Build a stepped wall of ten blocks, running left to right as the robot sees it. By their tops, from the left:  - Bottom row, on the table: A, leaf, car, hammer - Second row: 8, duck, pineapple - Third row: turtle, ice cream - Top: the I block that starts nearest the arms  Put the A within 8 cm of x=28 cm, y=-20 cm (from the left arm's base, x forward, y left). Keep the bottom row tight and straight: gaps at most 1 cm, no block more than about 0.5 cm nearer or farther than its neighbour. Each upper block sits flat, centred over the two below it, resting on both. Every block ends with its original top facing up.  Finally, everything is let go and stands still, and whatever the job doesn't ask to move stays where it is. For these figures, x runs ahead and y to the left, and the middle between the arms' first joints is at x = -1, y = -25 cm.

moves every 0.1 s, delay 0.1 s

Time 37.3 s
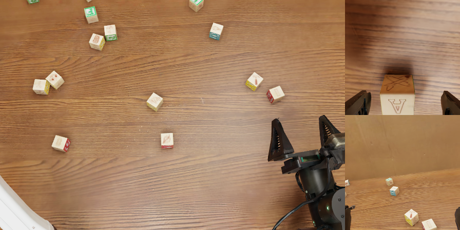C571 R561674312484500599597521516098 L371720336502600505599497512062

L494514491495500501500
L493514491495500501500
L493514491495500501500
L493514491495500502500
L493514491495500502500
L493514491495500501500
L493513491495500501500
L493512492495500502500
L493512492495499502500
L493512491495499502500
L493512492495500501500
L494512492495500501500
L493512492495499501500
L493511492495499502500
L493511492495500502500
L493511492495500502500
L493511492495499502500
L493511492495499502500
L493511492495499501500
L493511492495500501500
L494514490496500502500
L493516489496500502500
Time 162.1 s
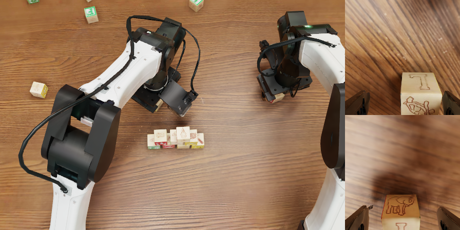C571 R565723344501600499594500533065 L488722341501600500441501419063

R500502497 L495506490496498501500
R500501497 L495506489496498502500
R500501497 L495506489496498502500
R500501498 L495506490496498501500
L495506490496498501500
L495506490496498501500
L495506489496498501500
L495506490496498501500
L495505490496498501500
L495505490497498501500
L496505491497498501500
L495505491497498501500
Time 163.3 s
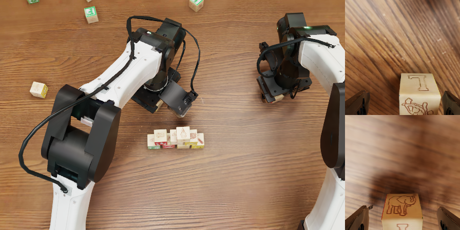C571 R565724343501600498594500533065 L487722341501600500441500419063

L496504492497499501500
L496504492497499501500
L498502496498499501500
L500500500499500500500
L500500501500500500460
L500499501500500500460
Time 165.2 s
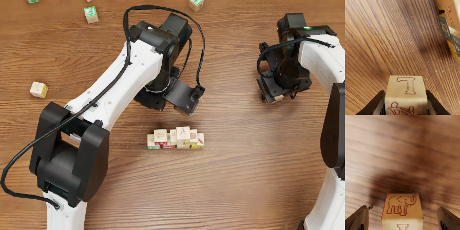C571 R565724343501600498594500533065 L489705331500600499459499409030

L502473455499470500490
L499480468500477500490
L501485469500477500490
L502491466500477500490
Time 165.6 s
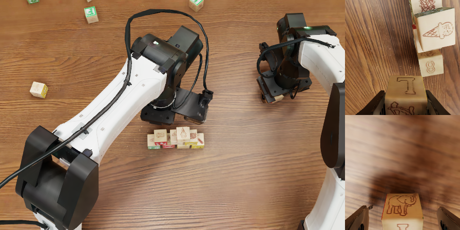C571 R565724343501600498594500533065 L491698320500600499482499402030

L502493468499481500490
L502500481500486500490
L500507492501489499490
L499512494500493499490
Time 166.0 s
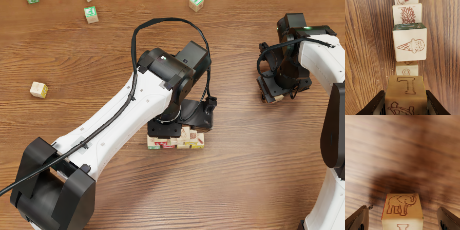C571 R565724343501600498594500533065 L493699313499600498497498400030

L499511495500495500490
L499509495499496500490
L499507495
L498508495
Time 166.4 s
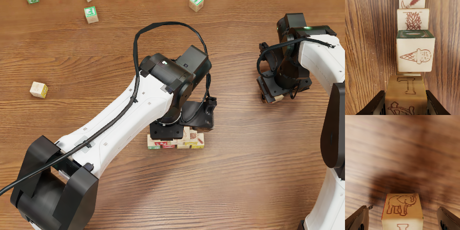C571 R565724343501600498594500533065 L494702313500600499502499400030

L499511495
L499513495
L498514494
L498513494
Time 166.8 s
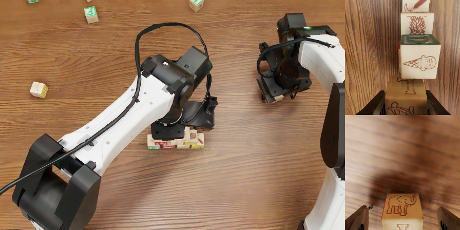C571 R565724343501600498594500533065 L495703314501600500502500400030

L497509494
L497507493
L497506493
L497505494
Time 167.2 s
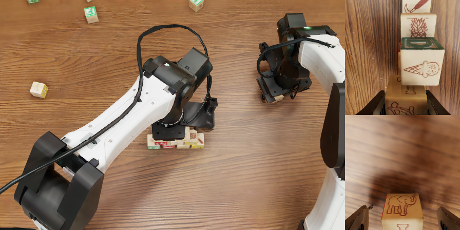C571 R565724343501600498594500533065 L495705314500600499502499400030

L497505494
L497505494
L497505494
L497505494
L497505494
L497505494
L497505494
L498503495
L499501497
hold
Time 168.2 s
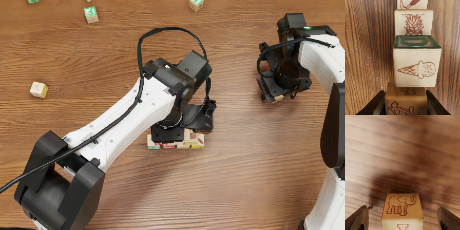C571 R565724343501600498594500533065 L494706313499600498503498400030

hold
hold
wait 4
R500500500500500500460 L501499500501500499540
R500500500500500500460 L501499500501500499540
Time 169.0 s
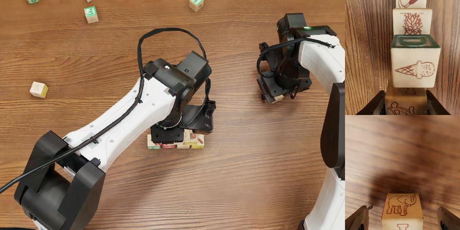C571 R565724343501600498594500533054 L494706313499600498503498400038

R500500500500500500475 L501499500500500499532
R500500500500500500488 L500497500500500500510
R500500500500500500489 L501497500
R500500500500500500489 L501497501
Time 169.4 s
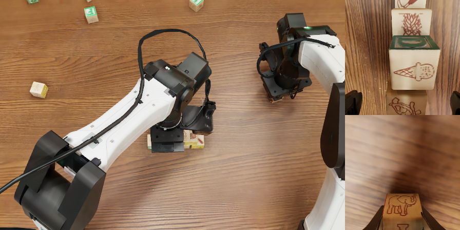C571 R565724343501600498594500533030 L494707312499600498503498400078

L501497501
L500497501
R500490498 L501490502
R500479497 L502483503
R493463494501494500490 L498472505502499499500
R486447497504488500490 L496464509503498497500
R474440501509481501490 L486460509504495497500
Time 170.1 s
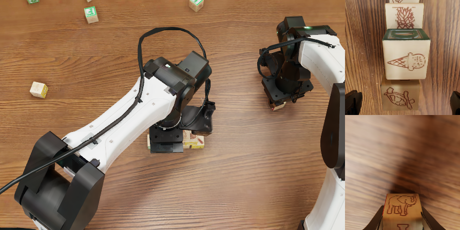C571 R565722337501599488594503534030 L493704311497600495503495400078

R463441502512475502490 L479457509505494496500
R456452497511472502490 L469461509506492496500
R456461493509472502490 L465469507506491496500
R465469495507478502490 L471478504505493497500
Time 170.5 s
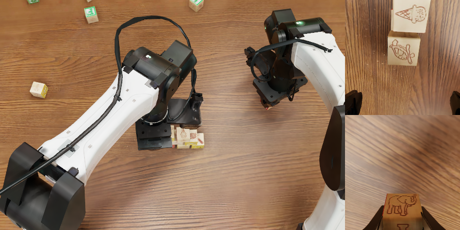C571 R555710334502600492584502553030 L485696311498600496511496401078

R466472492506479501490 L466487496502494498500
R464472490506478502490 L461492493500494499500
R467472493507481502490 L465493494501495500500
R465470492507480502490 L465492495501495499500
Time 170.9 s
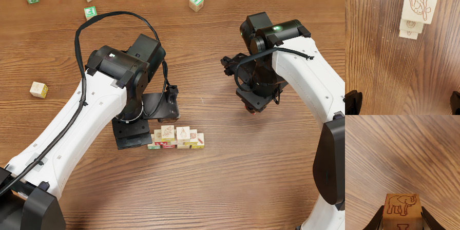C571 R545706329503600493572503570030 L475693311500600498521498402078

R463469490507479502490 L463492493501495499500
R466470493507480503490 L466493495501495500500
R464467494508479504490 L466492494502495500500
R462466492508479504490 L462493493501495500500
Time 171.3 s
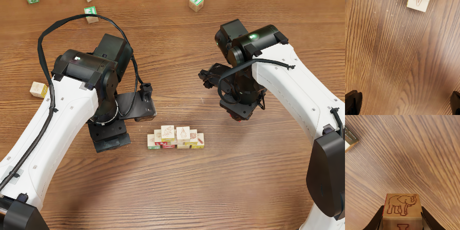C571 R536703324504600492558504582030 L464692309501600498530498405078

R465468493508481504490 L466494493501496500500
R463468492507480504490 L465493493501496500500
R462467491507478504490 L462494492500495500500
R464470493507480505490 L466494492500496500500
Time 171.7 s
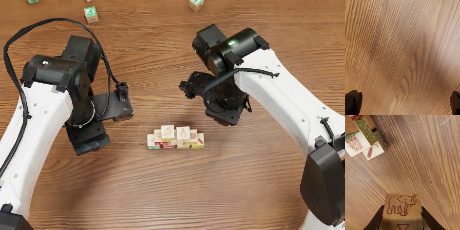C571 R526699319505600493541504591030 L453691308501600499538499408078

R463472490506479505490 L467494492501496500500
R462473488505479504490 L465494491501496500500
R465475490505481504490 L469494492500497500500
R462484490504480503490 L471494492500498500500
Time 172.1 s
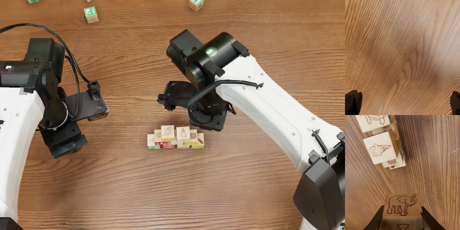C571 R516693315504600496523503597030 L441691306501600499546499411078

R461492490503479502490 L472495492500498500500
R463496491503481502490 L475494493
R472502495502486502490 L480494493501499500500
R481506502503491503490 L484494494
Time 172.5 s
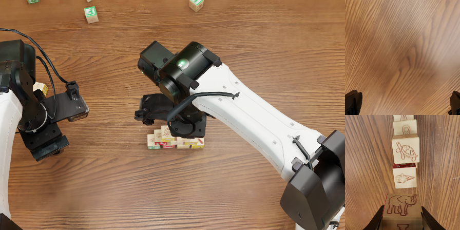C571 R506693311504600497505503600030 L433690305501600499551498414078

R484508504503493503490 L486494494
R486509503503494502490 L488494495501500500500
R489510499501494501490 L490494495
R492508497500495500490 L493494496
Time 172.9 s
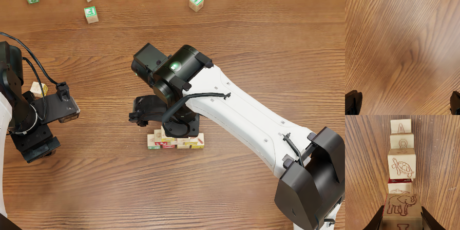C571 R503696313502600499501501600030 L429690304501600499552498415078

R492506497500495500490 L493494496
R492506498501496501490 L493494496
R491507498501496501490 L491494496
R492508497501496500490 L491494496
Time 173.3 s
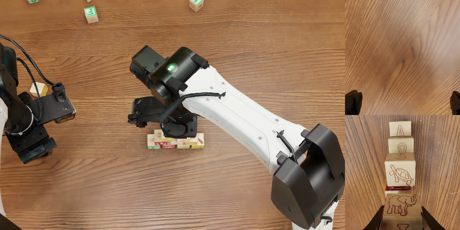C571 R502699313503600499501501600030 L427690304501600499553498415078

R492507497501496500490 L492494497
R493505497501496500490 L494494497
R493502497501496501490 L496494498
R493500497501497501490 L497494498
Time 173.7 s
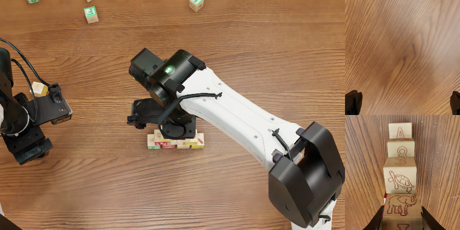C571 R502701313503600498500502600030 L426690303501600499553498415078

R494500497501497501490 L497494498
R494499497501497501490 L497494498
R494499497501497501490 L497494498
R494499497501497501490 L498494499
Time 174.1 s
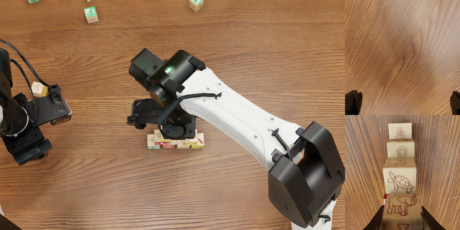C571 R502701313503600498500502600030 L425690303501600498552498415078

R494499497501497501490 L499494501
R494499497501496501490 L499495502
R495499497501497500490 L499496502
R497499499 L499496502
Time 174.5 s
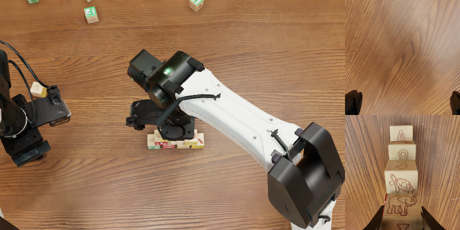C571 R501701313503600499499501600030 L425690302501600498552498414078

R497499500 L499496502
R497499500 L499496502
R497499500 L499496502
R497499500 L499496502
R497499500 L499496503
R498498500 L499497503
R498498501 L500498502
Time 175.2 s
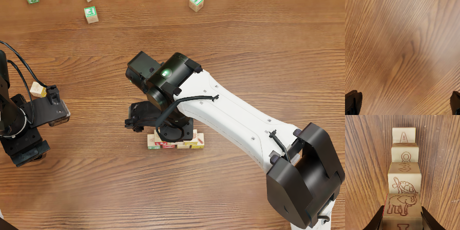C571 R500701312503600499498502600030 L425689302501600499552498414078

R499498501 L500499502
R499498501 L500499502
R499498501 L500499502
R499498501 L500499502
R499498501 L500499502
R499498501
R499498501
R499498501
R499498501
R499498501501500501540
R499498501501500501540
R499498501501500501531
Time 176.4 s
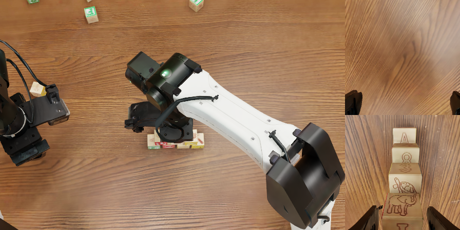C571 R500701312503600499497501600057 L425689303501600499552499414078

R499498500500500501510
R499498500500500501505
R499498500
R500498501
